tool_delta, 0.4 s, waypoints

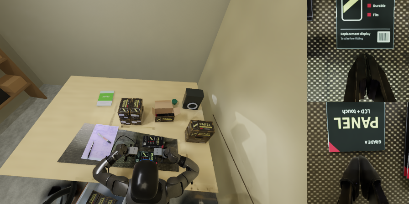R 64 1020 290, -46 89 2, 7 2 100, 0. L -134 1020 299, 46 89 -4, -6 -1 -100, 0. Camera 1042, 1 77 64, 100 -2 0

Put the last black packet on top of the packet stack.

R495500510499499500500 L495502509500499500500
